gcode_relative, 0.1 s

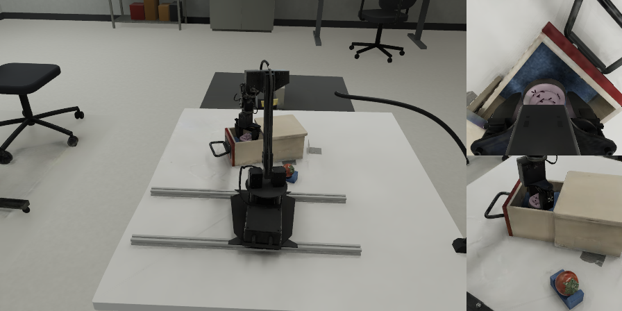R 310 75 80, 1 0 -100, 48 88 0, 51. Camera -868 -6 725, 85 9 -52, 11 -99 0

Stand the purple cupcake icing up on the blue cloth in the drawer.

G91 G1 X-0.4 Y-0.1 Z5.8 A-0.1 B0.2 C0.0 S51.6
